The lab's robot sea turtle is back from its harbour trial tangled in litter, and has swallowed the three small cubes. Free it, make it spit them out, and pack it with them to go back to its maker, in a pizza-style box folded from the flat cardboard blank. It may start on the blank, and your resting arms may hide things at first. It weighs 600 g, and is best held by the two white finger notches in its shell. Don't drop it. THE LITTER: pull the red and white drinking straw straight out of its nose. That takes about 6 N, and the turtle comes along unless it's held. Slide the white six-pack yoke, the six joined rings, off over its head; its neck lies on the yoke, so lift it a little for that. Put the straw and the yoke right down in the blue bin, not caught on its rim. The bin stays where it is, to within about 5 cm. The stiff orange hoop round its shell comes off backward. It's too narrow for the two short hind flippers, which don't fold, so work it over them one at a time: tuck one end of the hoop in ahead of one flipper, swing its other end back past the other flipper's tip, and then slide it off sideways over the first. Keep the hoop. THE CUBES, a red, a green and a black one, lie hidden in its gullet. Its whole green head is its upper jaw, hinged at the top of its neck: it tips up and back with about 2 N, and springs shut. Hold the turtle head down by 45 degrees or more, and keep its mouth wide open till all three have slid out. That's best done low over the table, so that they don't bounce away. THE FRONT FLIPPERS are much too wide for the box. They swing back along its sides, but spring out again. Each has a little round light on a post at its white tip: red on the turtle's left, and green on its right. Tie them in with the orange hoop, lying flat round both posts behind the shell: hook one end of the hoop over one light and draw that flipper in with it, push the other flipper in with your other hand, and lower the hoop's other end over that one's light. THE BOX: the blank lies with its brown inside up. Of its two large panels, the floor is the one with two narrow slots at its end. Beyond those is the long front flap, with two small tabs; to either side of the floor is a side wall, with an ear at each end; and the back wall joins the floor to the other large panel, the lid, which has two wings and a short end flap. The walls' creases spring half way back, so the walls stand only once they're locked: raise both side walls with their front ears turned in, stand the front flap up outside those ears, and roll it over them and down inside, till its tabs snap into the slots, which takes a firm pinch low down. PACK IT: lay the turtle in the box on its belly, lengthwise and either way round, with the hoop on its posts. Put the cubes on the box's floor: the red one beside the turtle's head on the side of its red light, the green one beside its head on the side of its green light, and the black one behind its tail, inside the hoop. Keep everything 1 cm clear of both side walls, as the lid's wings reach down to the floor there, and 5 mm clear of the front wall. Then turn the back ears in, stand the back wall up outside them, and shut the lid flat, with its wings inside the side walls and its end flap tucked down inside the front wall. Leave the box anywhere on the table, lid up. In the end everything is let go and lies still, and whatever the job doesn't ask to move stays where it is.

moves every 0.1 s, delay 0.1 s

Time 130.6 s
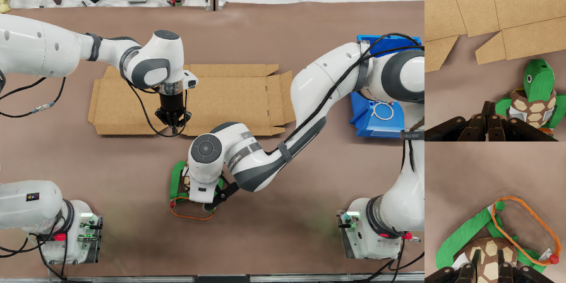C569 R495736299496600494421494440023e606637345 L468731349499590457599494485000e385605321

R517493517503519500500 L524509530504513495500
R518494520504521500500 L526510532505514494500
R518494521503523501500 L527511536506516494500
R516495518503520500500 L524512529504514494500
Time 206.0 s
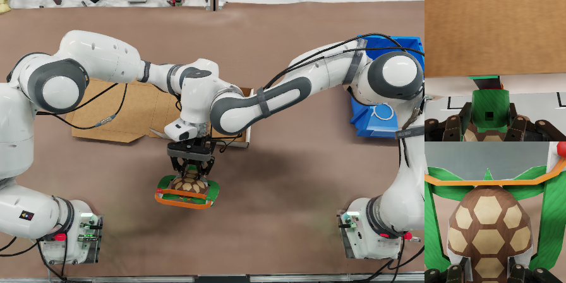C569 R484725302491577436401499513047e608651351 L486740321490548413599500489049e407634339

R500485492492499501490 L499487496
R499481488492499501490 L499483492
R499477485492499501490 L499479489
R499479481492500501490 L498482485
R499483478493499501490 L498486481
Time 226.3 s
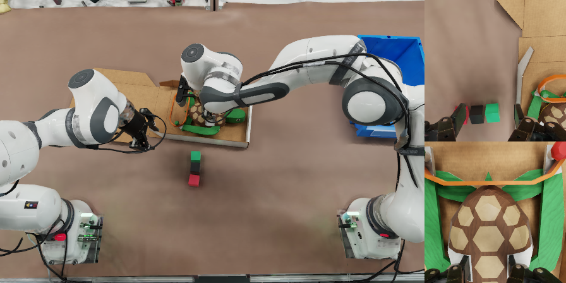C569 R500750378514599497511501599047e593637337 L452725339534594496513500599063e389592257

R502501500
R502500500
R502500500
R502500500
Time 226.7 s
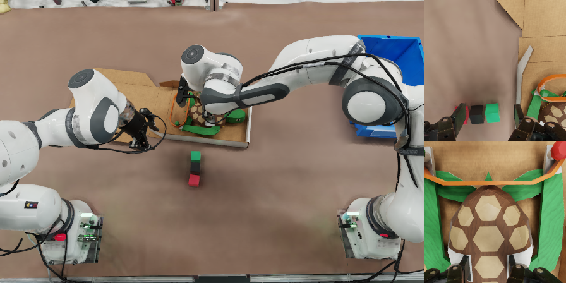C569 R500750378514599499510500599047e593637337 L452725339534594496513500599063e389592257

R502500500
R502500500
R502500499
R502500499
R502500499
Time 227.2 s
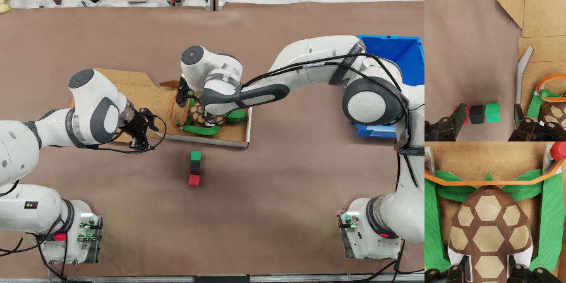C569 R500750378514599499510499599047e593637337 L452725339534594496513500599063e389592257

R502500499499500501524 L489499509
R502500499499500501524 L478497519
R502500499499500500524 L472497524
R501491499500499500519 L465497529
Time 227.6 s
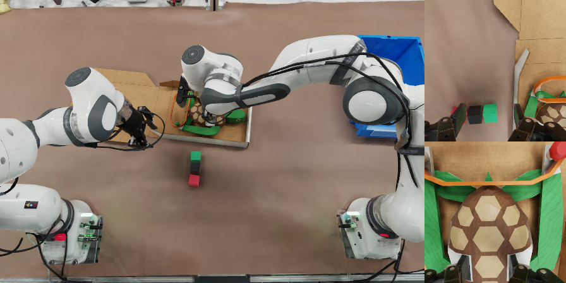C569 R500750378514599499511500599058e593636337 L449725342535594497512499599063e388592257

R500485498499499500505 L461497529
R500483497 L465498526498502503500
R501478496498498499500 L465497527498502502500
R501476493498497498500 L466496530498502502500
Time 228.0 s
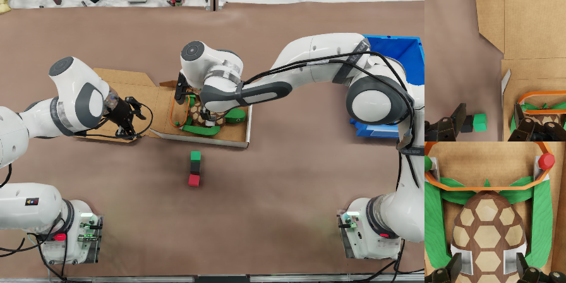C569 R499745379512599500510498599071e594634336 L439723350535594499511498599063e388592260

R501478492497496498500 L470497528497502501500
R499482487496490499500 L469497530497502501500
R498487483495484499500 L468498531496502501500
R499492481495483499500 L470499529496502501500
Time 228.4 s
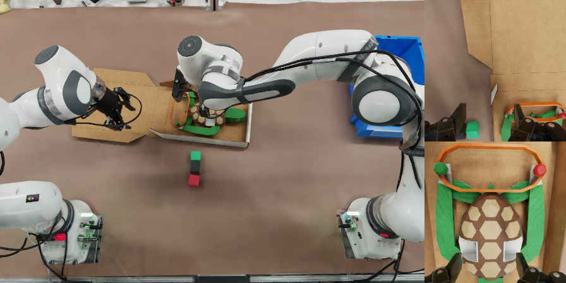C569 R497737378512599502506497600071e595631334 L429722358535594500510497599063e388591263

R500498479495481499500 L468499531496502501500
R502501479496480499500 L467499532496503501500
R503503481496481499500 L469500530496503501500
R502504482497480500500 L467499531496502501500
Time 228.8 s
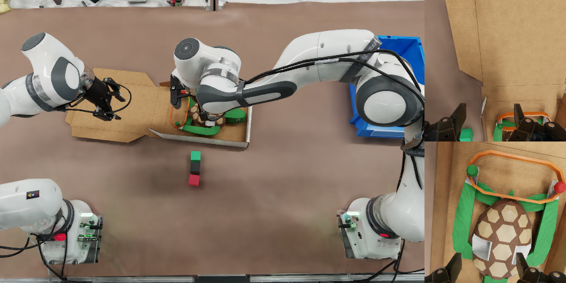C569 R495734372512599502487500599071e595629333 L418720368534594499510497599063e387590270

R500505482497479501500 L465499532496502500500
R500505484497481501500 L468500530497502500500
R500505483497480501500 L466500532497502501500
R499505483497479501500 L464500532496502501500
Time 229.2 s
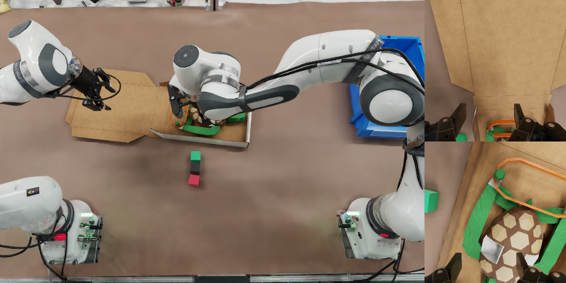C569 R494734367511599502472501596071e596628333 L410719375535594500510497599063e384590276

R499505484497480501500 L467500530496503501500
R499505484497480501500 L465499532496503500500
R499505484497479501500 L463500533497502501500
R499505485498481501500 L465500531497502501500
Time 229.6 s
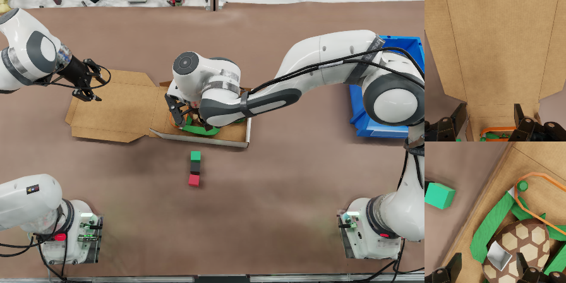C569 R493735362509600503455502589071e597627333 L401718383534594499510497599063e381590283

R498505482497479501495 L475502521497502501500
R497505480497476501495 L485503512496502501500
R497505478497473501494 L491504505496503501500
R496505477497472502500 L493503502497503502500
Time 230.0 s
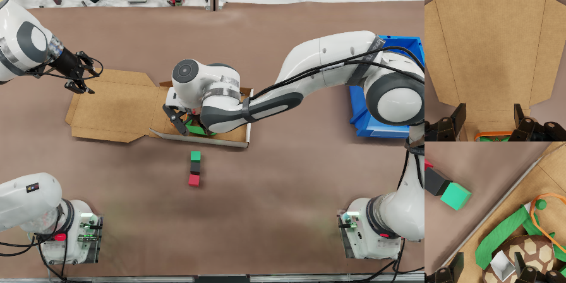C569 R491735357508600503438502578066e597626332 L395717389535594499510497599063e378591288

R497505476497472502500 L493503502497502502500
R497505476497472502500 L492503502497502502500
R497505477497472501500 L493503501497502502500
R497505477497472501500 L493503501497502502500
